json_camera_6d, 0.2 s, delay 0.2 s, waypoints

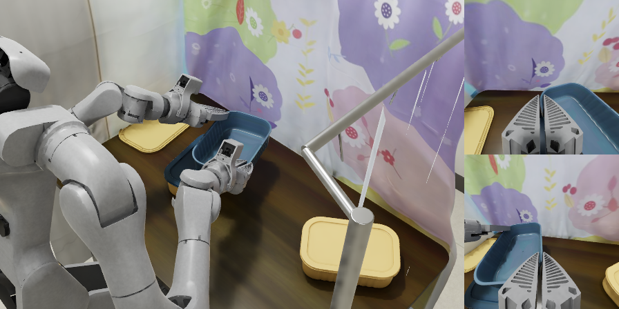R 37 29 1540, 37 -14 92, 87 40 -28, 7. L -26 -119 1697, 65 3 76, 68 43 -60, 8. Camera 1255, 0 -72 -69
{"right": {"position": [0.037, 0.029, 1.540], "rotation": [0.325, -0.906, -0.271, 0.872, 0.397, -0.285], "gripper": 0.007}, "left": {"position": [-0.026, -0.119, 1.697], "rotation": [0.342, -0.903, -0.259, 0.680, 0.428, -0.596], "gripper": 0.008}}

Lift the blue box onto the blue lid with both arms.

{"right": {"position": [-0.049, 0.023, 1.562], "rotation": [0.361, -0.889, -0.282, 0.838, 0.442, -0.319], "gripper": 0.000}, "left": {"position": [-0.098, -0.125, 1.722], "rotation": [0.375, -0.883, -0.283, 0.628, 0.467, -0.623], "gripper": 0.000}}
